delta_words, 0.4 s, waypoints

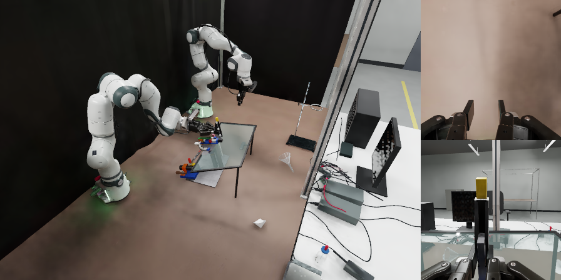R 37 822 1197, 94 4 -33, -33 1 -94, 16. L 224 840 1602, -4 100 3, -45 1 -89, 36. Camera 1122, 0 60 80, 100 0 0

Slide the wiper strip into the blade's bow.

R right 8 up 3 near 2 tipaway 1 ccw 1 tipleft 4 close 16 L right 0 close 1
